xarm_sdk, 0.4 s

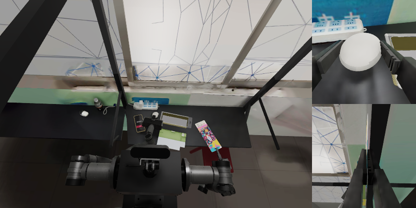R 266 -543 5, 98 22 0, 0 0 -100, 2. L 541 -21 73, 85 -15 -50, -18 -98 0, 52. Camera -134 -8 1361, 52 -1 -85, 2 -100 3
right.set_servo_cartesian([266.4, -543.1, 4.8, -90.1, -0.2, -77.3])
right.set_gripper_position(17)
left.set_servo_cartesian([540.7, -20.9, 72.9, -179.6, -60.1, -10.8])
left.set_gripper_position(477)

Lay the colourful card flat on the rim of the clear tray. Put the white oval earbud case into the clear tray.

right.set_servo_cartesian([266.5, -543.3, 4.8, -90.1, -0.1, -77.3])
right.set_gripper_position(0)
left.set_servo_cartesian([537.8, -115.3, 76.6, -179.4, -60.0, -24.1])
left.set_gripper_position(378)
